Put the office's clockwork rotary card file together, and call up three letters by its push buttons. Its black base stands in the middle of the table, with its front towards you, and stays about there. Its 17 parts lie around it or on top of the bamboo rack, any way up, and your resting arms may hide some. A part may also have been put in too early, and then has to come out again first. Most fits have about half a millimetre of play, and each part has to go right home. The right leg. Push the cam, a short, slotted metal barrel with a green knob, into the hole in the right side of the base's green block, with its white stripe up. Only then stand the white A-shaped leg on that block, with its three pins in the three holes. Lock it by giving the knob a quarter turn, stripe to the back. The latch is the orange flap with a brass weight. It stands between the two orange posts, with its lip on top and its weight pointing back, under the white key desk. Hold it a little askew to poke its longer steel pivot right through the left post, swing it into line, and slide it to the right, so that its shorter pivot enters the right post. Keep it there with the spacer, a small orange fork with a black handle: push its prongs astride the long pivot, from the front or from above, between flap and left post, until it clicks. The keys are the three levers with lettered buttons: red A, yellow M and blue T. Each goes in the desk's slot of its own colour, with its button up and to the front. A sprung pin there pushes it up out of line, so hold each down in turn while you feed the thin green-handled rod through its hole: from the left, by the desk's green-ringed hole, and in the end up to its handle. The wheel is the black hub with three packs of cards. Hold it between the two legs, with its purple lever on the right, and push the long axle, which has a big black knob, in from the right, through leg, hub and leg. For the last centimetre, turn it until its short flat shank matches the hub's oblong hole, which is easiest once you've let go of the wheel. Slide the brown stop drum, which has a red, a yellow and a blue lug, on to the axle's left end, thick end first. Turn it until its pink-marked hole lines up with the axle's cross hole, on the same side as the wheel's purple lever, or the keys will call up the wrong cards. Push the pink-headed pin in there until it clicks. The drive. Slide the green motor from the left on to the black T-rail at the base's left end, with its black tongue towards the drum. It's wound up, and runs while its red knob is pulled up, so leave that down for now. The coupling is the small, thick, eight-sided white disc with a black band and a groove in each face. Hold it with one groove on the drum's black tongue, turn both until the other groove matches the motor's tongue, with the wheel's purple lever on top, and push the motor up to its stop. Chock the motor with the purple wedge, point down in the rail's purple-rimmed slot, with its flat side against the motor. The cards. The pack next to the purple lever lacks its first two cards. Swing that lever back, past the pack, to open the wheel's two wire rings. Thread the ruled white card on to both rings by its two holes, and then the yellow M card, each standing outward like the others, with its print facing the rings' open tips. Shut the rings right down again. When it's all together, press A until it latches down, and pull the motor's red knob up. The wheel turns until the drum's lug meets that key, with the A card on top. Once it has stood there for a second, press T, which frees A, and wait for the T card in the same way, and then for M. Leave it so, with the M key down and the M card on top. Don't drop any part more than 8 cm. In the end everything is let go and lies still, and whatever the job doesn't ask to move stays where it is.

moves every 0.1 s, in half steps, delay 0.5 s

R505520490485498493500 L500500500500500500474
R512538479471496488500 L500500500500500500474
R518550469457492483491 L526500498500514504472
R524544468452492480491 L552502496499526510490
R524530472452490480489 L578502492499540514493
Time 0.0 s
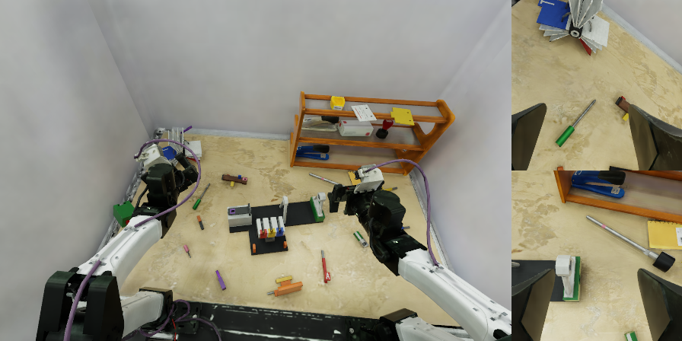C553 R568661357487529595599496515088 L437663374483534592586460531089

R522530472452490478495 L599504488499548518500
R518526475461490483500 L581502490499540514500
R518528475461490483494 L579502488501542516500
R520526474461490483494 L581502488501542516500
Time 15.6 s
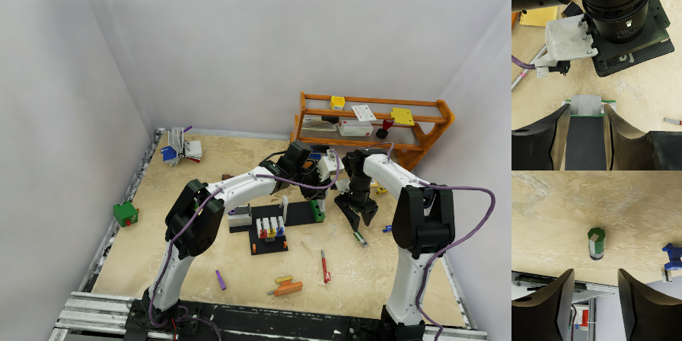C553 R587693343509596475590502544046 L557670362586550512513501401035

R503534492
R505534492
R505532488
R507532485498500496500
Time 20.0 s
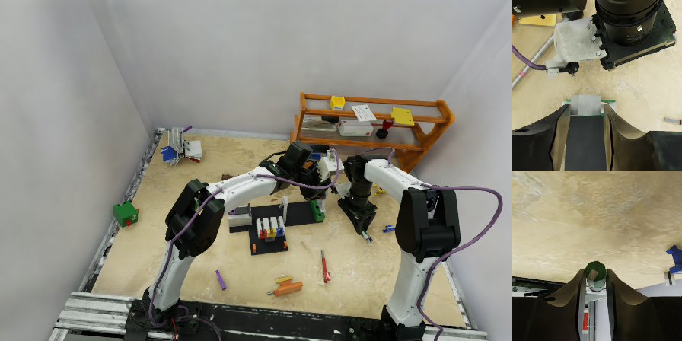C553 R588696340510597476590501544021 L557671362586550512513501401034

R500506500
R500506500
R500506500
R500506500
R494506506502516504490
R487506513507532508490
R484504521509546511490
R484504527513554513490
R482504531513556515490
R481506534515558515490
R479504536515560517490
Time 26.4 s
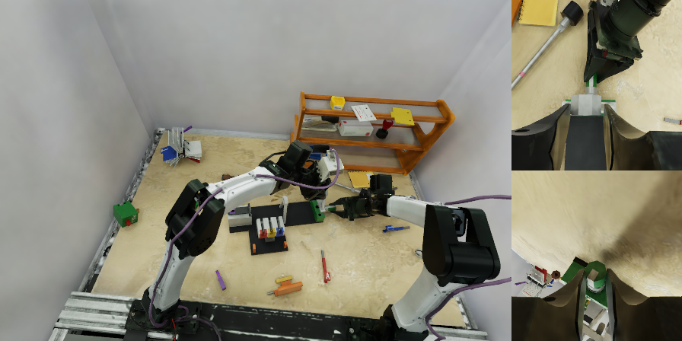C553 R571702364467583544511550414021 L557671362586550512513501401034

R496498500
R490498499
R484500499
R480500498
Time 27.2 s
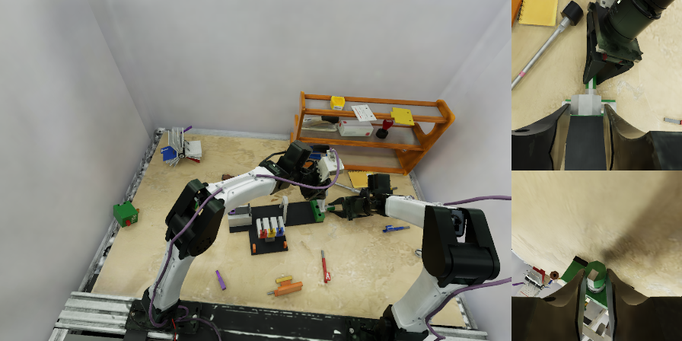C553 R570702364469584545513550415021 L557671362586550512513501401034

R486502497
R486502497
R492502499
R496502498
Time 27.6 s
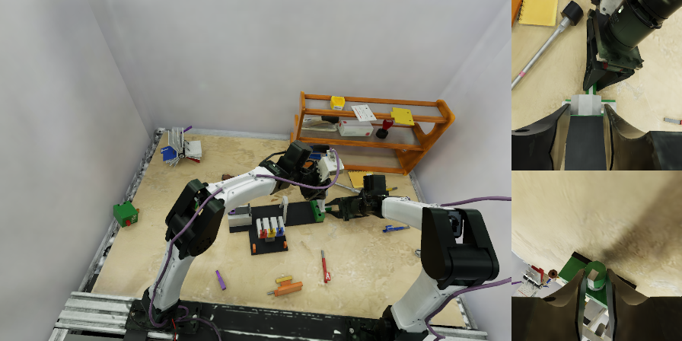C553 R567702364469583545513551415021 L557671362586550512513501401034

R496502498
R496502498
R496502498
R496502498
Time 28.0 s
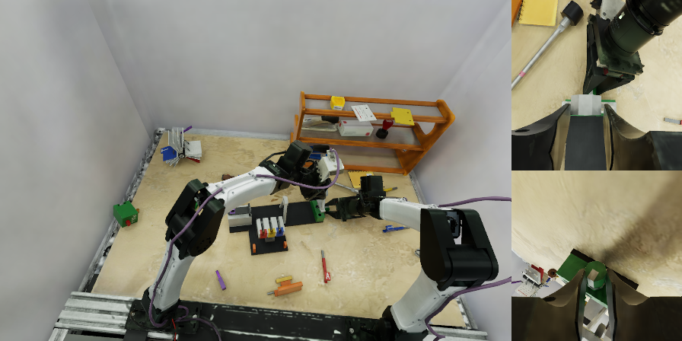C553 R565702364469583546513551415021 L557671362586550512513501401034

R496502500
R496502500
R496502498
R496502500
R496502500
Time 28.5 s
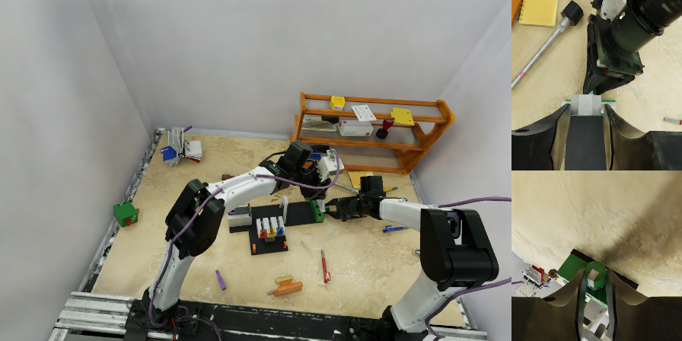C553 R566702364469583546512551415021 L557671362586550512513501401034

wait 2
L500504500
L500508502502498502490
L500512500
L500518500
L498518502
L498516500
L498518500
L498518498
L498518498
L498518498
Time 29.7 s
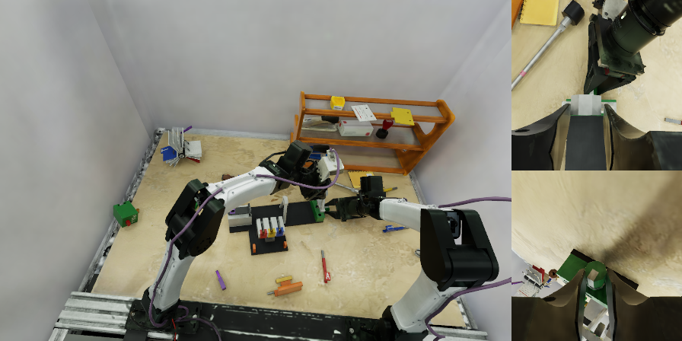C553 R566702364469583546512551415021 L557671363586550512514501401034

L498516498
L500508500
hold
hold
hold
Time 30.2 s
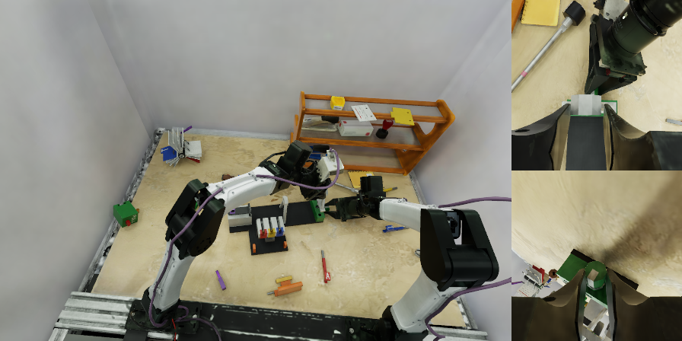C553 R565702364469583546512551415021 L557671363586550513514501401034

hold
hold
L502498494498502504490
L503494492
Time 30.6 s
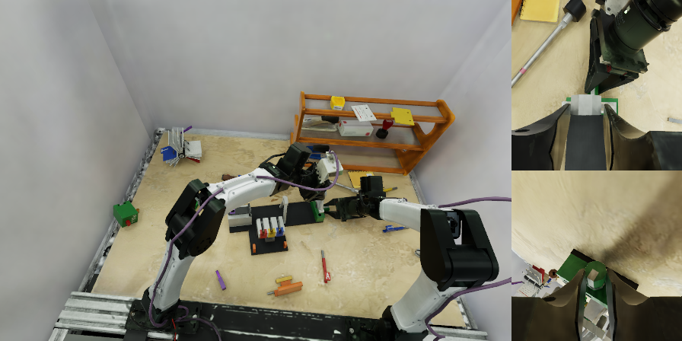C553 R565702364469583546512551415021 L556672363585550513515502401034

L501500492
L500504494
L498504498
L498504500
hold
L498504500
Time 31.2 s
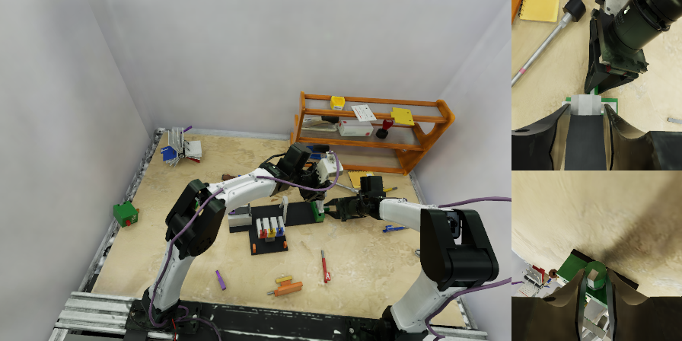C553 R565702364469583546512551415021 L556673363585551513514501401034

hold
L498504500
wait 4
L500496500
L500494502
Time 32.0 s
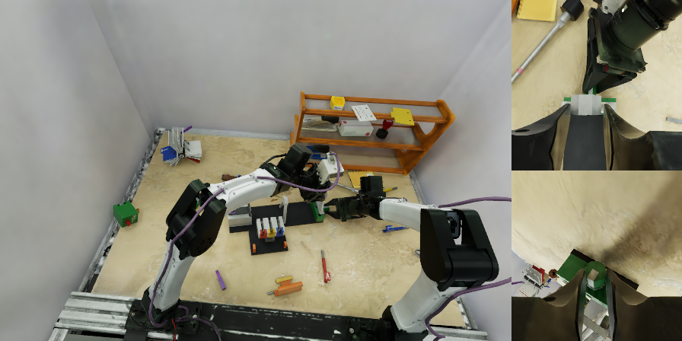C553 R565702364469583546512551415021 L557673362585551513514501401034

L500494502
L500494502
L500494502
hold
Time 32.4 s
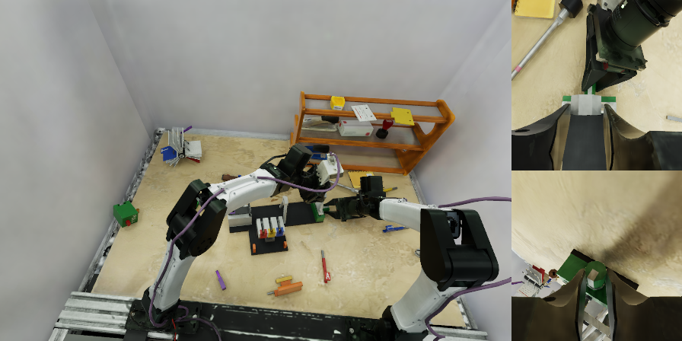C553 R565702364469583546512551415021 L556674362584552512514501401034

hold
hold
L502498502
L502500504
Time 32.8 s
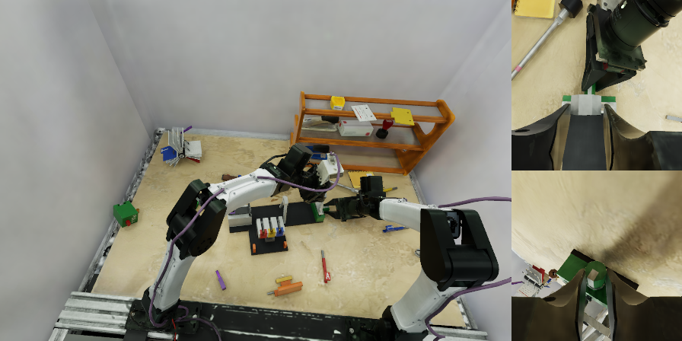C553 R565702364469583546512551415021 L556674362584552512514501401034

L502502504
L500508504
L500510502
L500508502
L500506500
L500506502
L500506500
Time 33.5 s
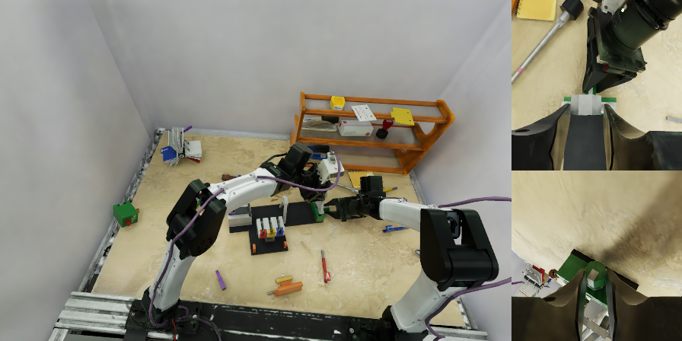C553 R565702364469583546512551415021 L557673362585552512514501401034

L500506500
hold
hold
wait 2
L500504498
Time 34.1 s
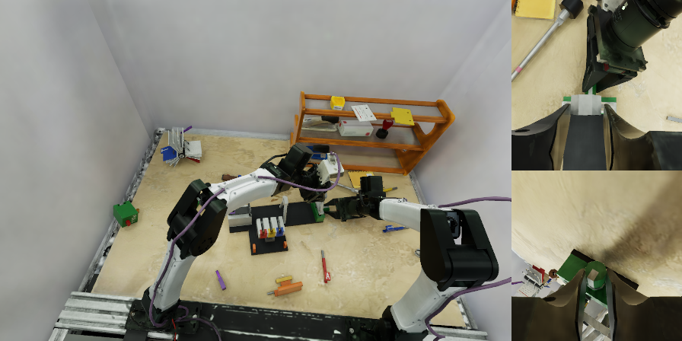C553 R565702364469583546512551415021 L557674362584552512514501401034

L498506498
L498506496
L498506498
L500502498
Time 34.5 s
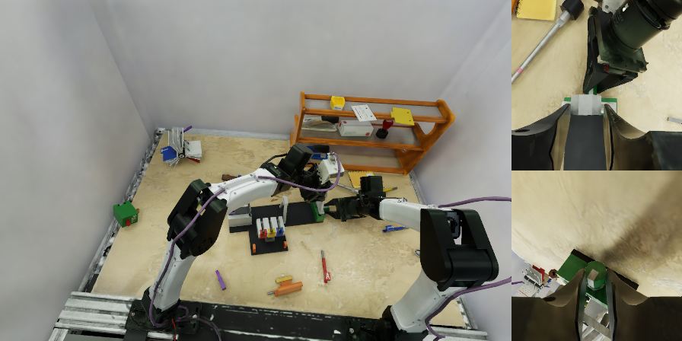C553 R565702364469583546512551415021 L557673363585552513514502401034

hold
hold
hold
hold
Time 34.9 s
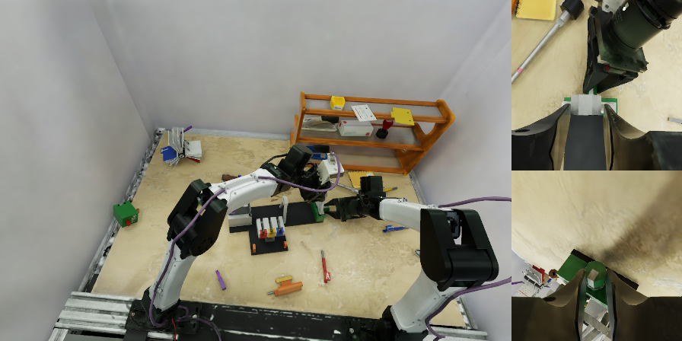C553 R565702364469583546512551415021 L557674362585552512514501401034

L500496502
L500496502
L500494502
L502494502
L504494502
L504494500
L506492500
L506490498
L506490498
L502490500
L502490500
L500490500
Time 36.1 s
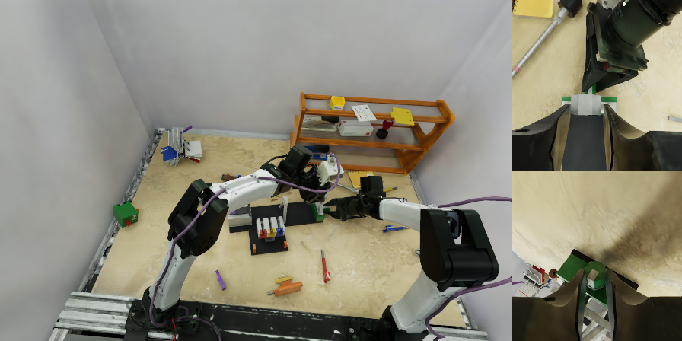C553 R565702364469583546512551415021 L557675362584552512513501401034

L498492500
L496492500
L494492502
L494494502
L494494502
L498494500
L498494500
L500494500
L502494502
L504496498
L504496496
L504496496
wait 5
L500502502
L500506504502498498490
L500512504
L498516504
L498516504
L498518504
L498516504
L498512504
L500508504
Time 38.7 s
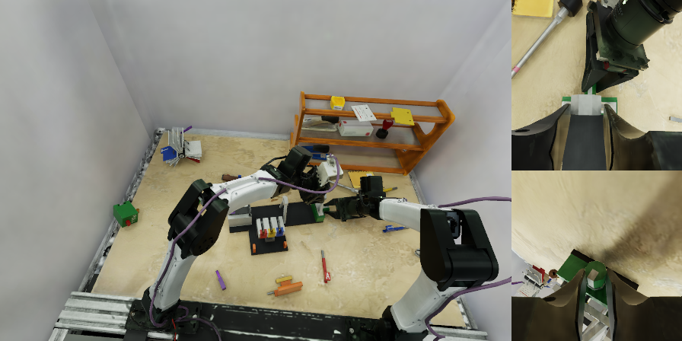C553 R565702364469583546512551415021 L557676362585552512513501401034

L500508504
L500508504
L498508504
L500506504
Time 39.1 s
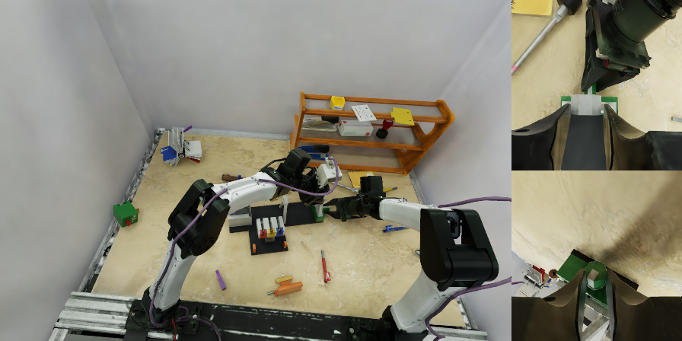C553 R565702364469583546512551415021 L557678362585551512513502401034

L500506502
L500506502
L500504502
L500504502
L500504502
L500504502
L500504502
L500504500
hold
L500504502
L500504502
hold
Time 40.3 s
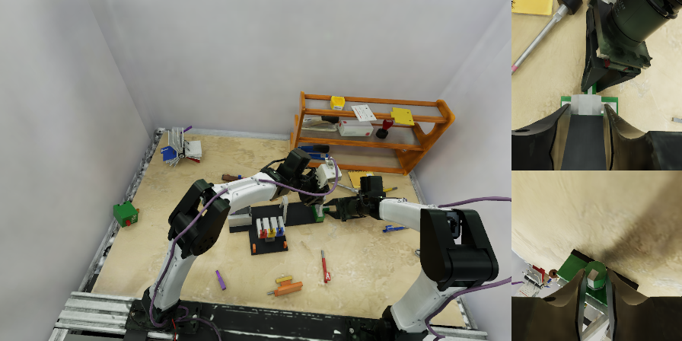C553 R565702364469583546512551415021 L557678362585551512514501401034

L500502502
L498500502
L498500502500500500522
L500500502500500500522
L500500500500500500520
L498494498
L496486496
L496484496
L496484496
L477474492
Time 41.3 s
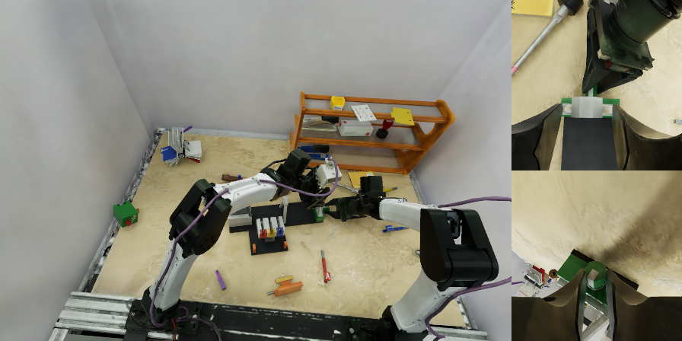C553 R565702364469583546512551415021 L557679363585551513514501401054

L457464487500502500500
L457464487
L453448492
L459442489502504496500
L458452481500506498500
L468462480498506498500
L460458481
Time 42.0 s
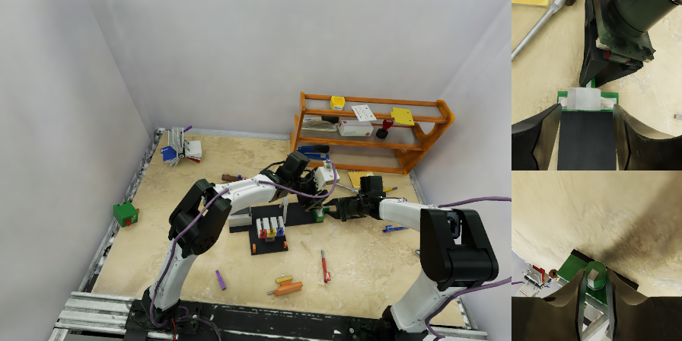C553 R565702364469583546512551415021 L553681362584553512515500401055

L450454482500504498500
L456460481
L471462486
L491472487500506496500
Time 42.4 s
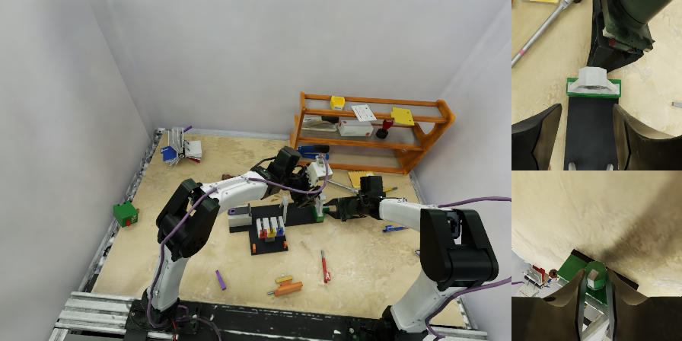C553 R565702364469583546512551415021 L548675362584552514516502401055

L497486484498506498500
L497490482496506498500
L497490484496506498500
L497490484498506498500
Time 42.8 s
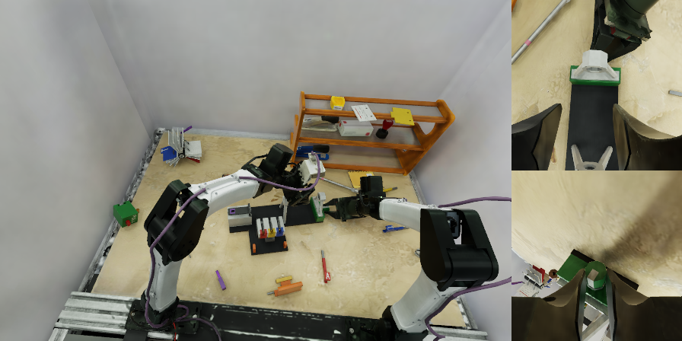C553 R565702364469583546512551415021 L543672362584552515517502401055

L497488490
L498488494
L498490498
L500496502
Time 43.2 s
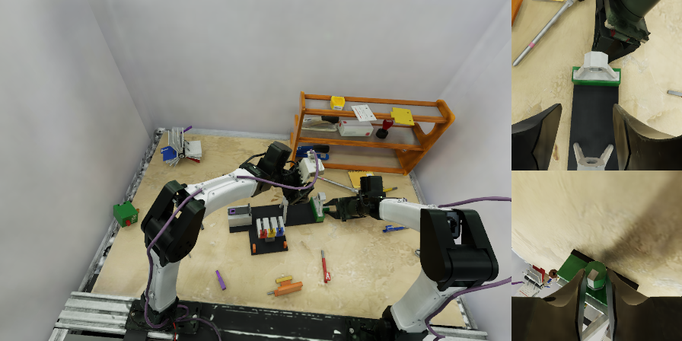C553 R565702364469583546512551415021 L542671362585551515516502401055

hold
L498504502
L500504502
L500504502
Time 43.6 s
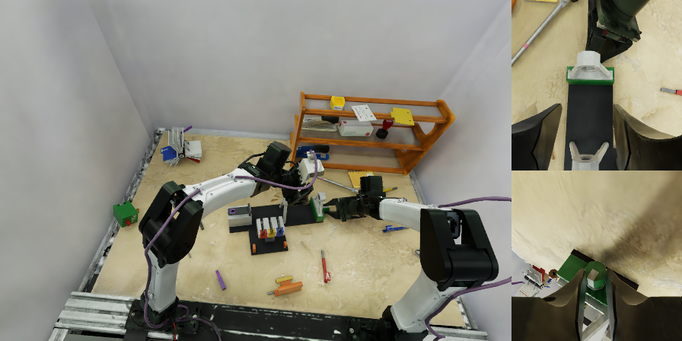C553 R565702364469583546512551415021 L542669360585551512513501401055

L500504502
L500504504
L500504502
L500504502
L500504502
R499504488482498499490 L493494488488488505500
R500510476466498497490 L488484475479476508500
R500510474454498496490 L483470455469464510508
R500508472449498494490 L479450441463456511508
R500508472449498492490 L482438425461452509511
R500506472449498492490 L482438421457450509506
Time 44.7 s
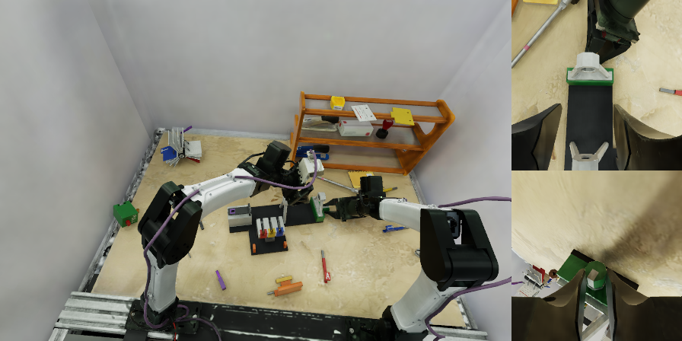C553 R565702364469583546512551415021 L542669360585551512513501401055

R500504472449500492490 L480444425455448511509
R500502472449500492490 L479448429455446513506
R500502470449500492490 L481444433459446513509
R500500470449500494490 L481440433463444511506
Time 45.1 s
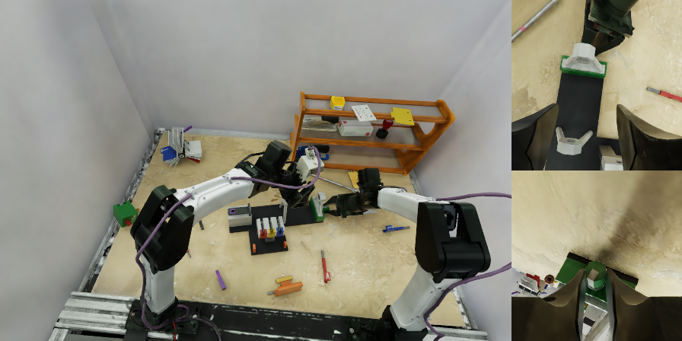C553 R566702363470591529513534407021 L539664354581556518529489405064

R500498470447500494490 L479444431467442511510
R500496470447502494490 L477450434469440510506
R498498480453502494490 L475464434473438512508
R497498492459502493490 L475476436475438512500
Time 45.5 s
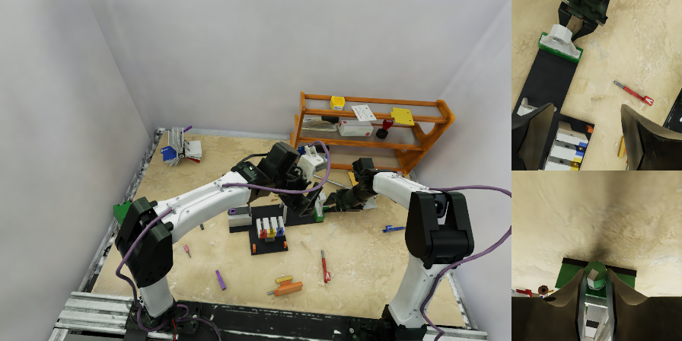C553 R566702363473596512514516402021 L537657344574564522546475415073

R498498494470502496490 L475494438479436514505
R498498494482502497490 L475504440483434515500
R498500494492502499490 L475518442489434517500
R498500496 L475530442495434518500
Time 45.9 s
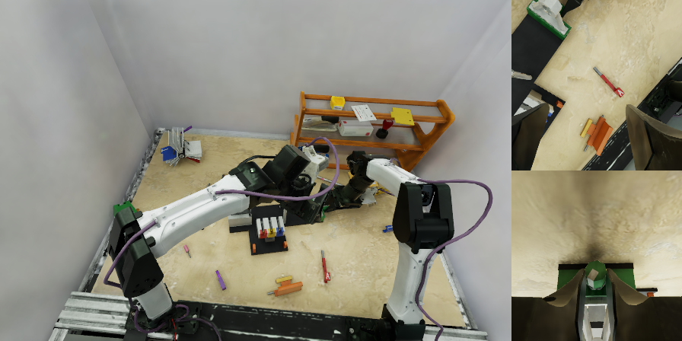C553 R566702363476597492515495401021 L536650333565571527565466432083

R498500496 L476544448499436518500
L472560452502436520500
L472558470504446520500
L470566472504448522500
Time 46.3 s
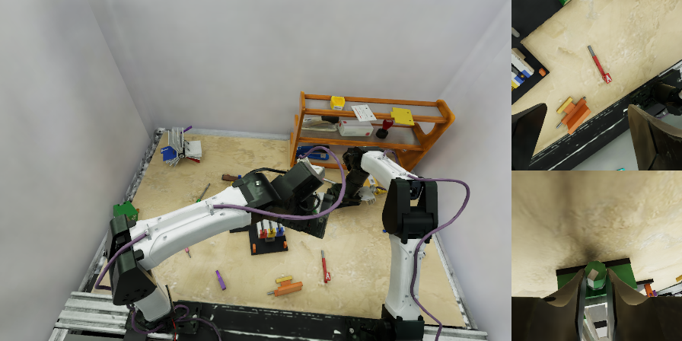C553 R566702363478595479515482403021 L533651321552579532581465453088

L474574472506450526500
L474582470504454528500
L473592462504456532500
L469592462506454532500
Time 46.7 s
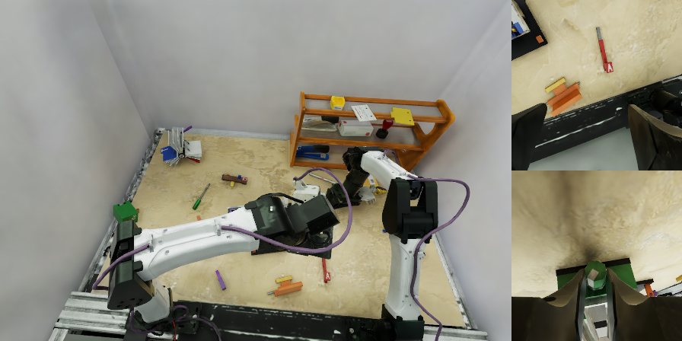C553 R566702363478595479515482403021 L532657309536584540593471477088

L467580468508456527500
L468574470508460527500
L470562476510464525500
L471554482510468523500
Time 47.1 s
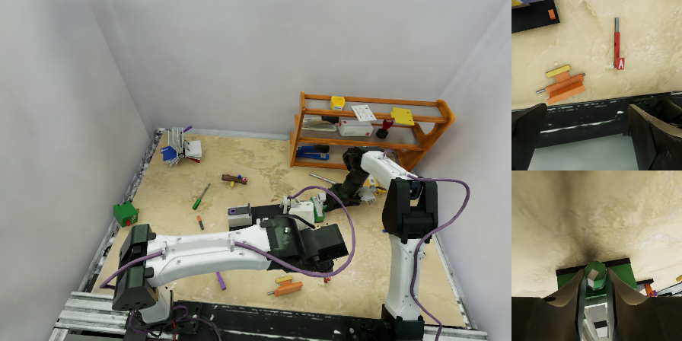C553 R566702363478595479515482403021 L530665302522587544598479494088

L475546486512472523500
L479534490512476519500
L484522497511482515500
L486518499513488513500
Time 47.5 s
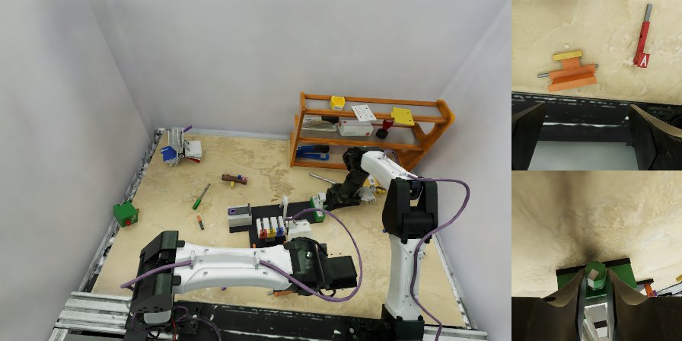C553 R566702363478595479515482403021 L528675295506589544599488510088

L488516499511494513500
L492520497511496515500
L492522497511498517500
L494524496511500517500
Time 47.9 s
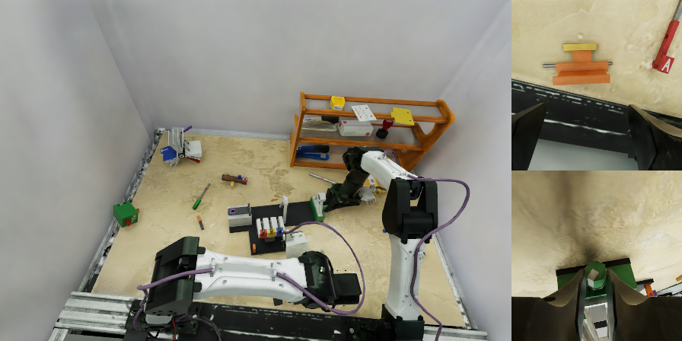C553 R566702363478595479515482403021 L527681291496590544598494521088

L490518501511500515500
L488512503511500513500
L488506507511498513500
L488506507511498511500
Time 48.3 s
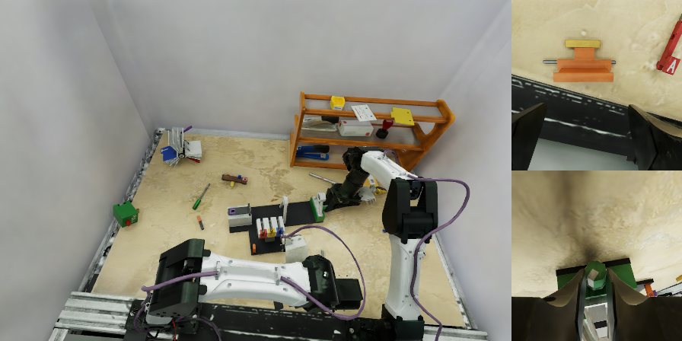C553 R566702363478595479515482403021 L527683290494590544597495523088

L488506507511498511500
L486508507511500513500
L488506507511500511500
L490502507509500507500
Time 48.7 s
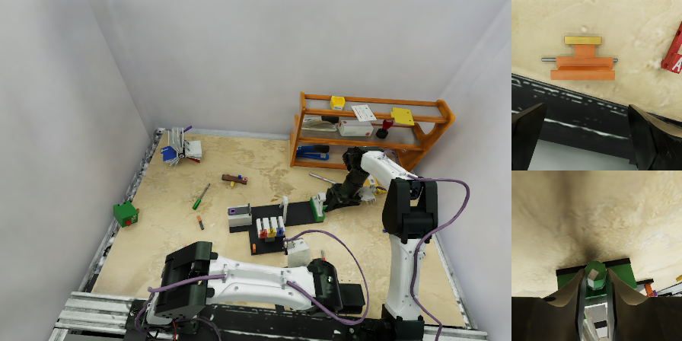C553 R566702363478595479515482403021 L528684289493590544597496523088

L494498506506500504500
L496496504
hold
hold
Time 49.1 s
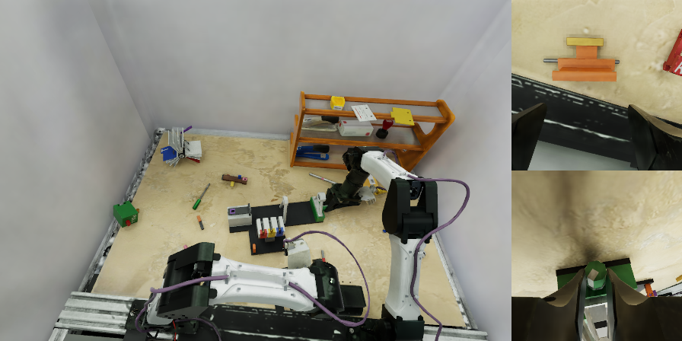C553 R566702363478595479515482403021 L527685289491589545597499523088

hold
hold
R498500498
R500500500500500500490
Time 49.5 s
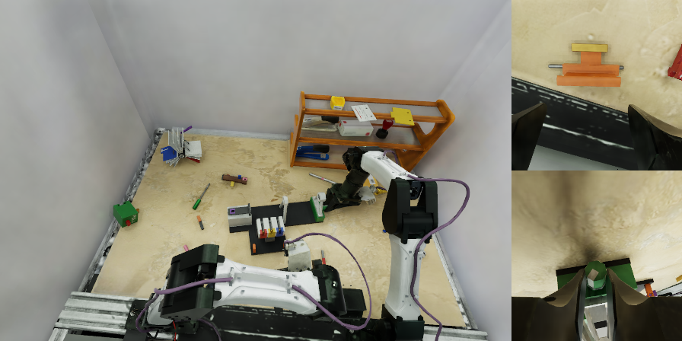C553 R566702363478595479515482403021 L526685290488586549597501523088

R500502500500500500514
R500502498498500500512
R500500498498500500510
R509498491
R517494493494504500500
R517494493494504500500
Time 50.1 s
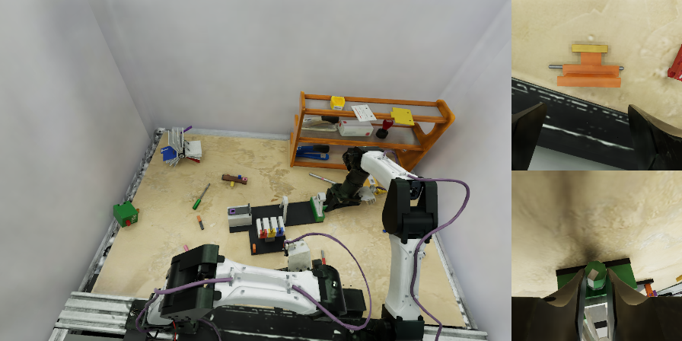C553 R566702363478595479515482403021 L526685290488586549597501523088

R519480490492502501500
R519466488492502499500
R521452492492500499500
R522444494494500496500
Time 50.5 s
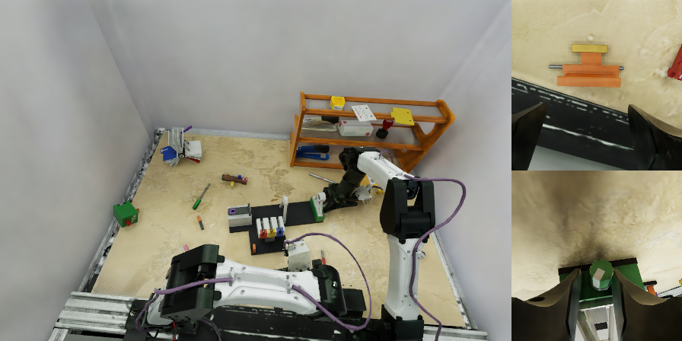C553 R563703364478596480516484403032 L526685290488586549597501523088

R523446516504500498500
R523454532512500497500
R522466522524500498500
R519476507534498499500
R517482489544498499500
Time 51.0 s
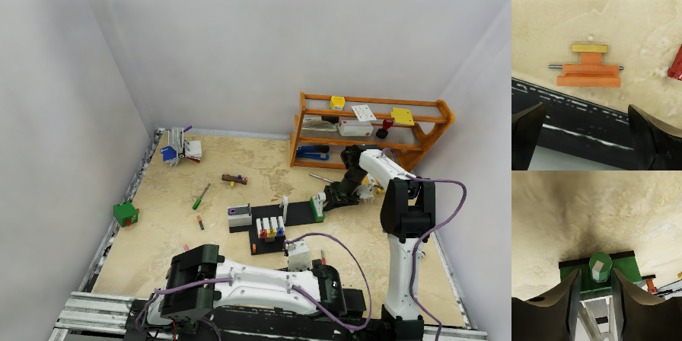C553 R564699365477595479515483403032 L526685290488586549597501523088

R514466495558498500500
R513454515570500501500
R512458527574500500500
R512470527574500500500
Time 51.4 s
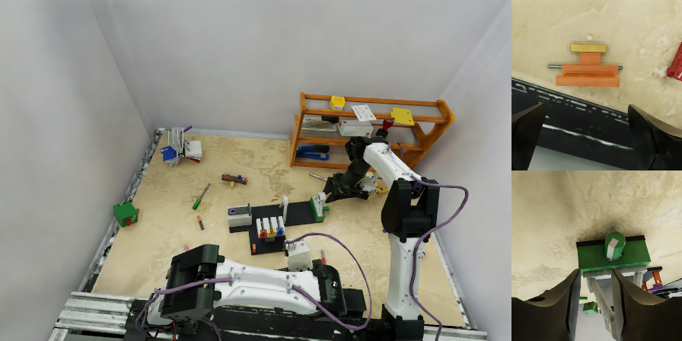C553 R565695368476596485514488402032 L526685290488586549597500523088

R512478525572500500500
R512476525572502500500
R512470531574502500500
R513464535578502500500
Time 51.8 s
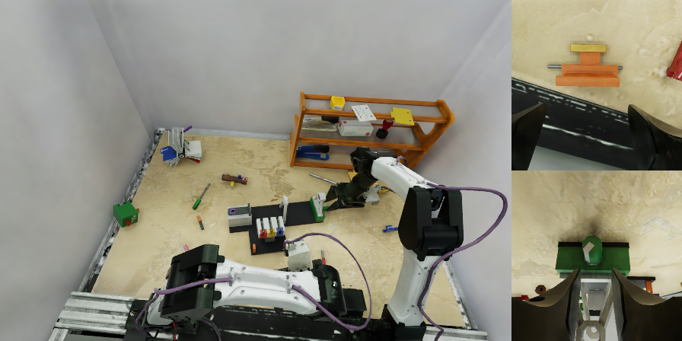C553 R565694362474597505513509401032 L526685290488586549597500523088

R513462535578504500500
R512466531566504499500
R512466529552504498500
R512466529540504497500
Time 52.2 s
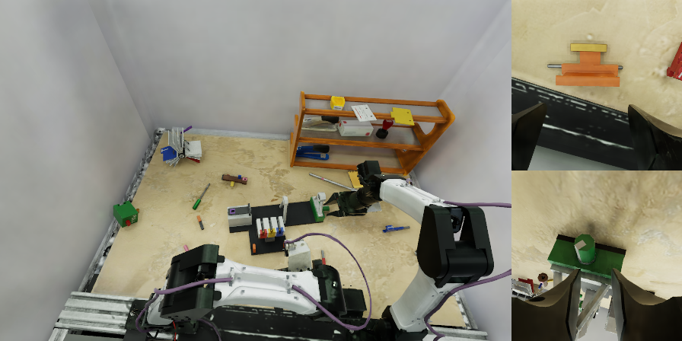C553 R565696358473593525513529405032 L526685290488587549597500523088

R512470523534504497500
R513476513528504498500
R513480507524504498500
R512480505524504496500
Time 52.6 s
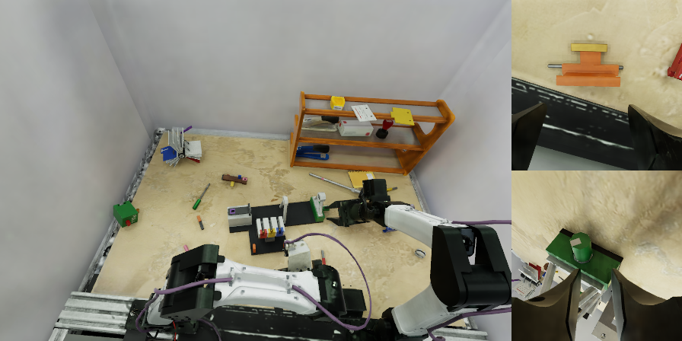C553 R565697357472583548512553416032 L526685290488587548597500523088

R513476509522504496500
R513474513520504496500
R513472517518504497500
R513472517518504497500
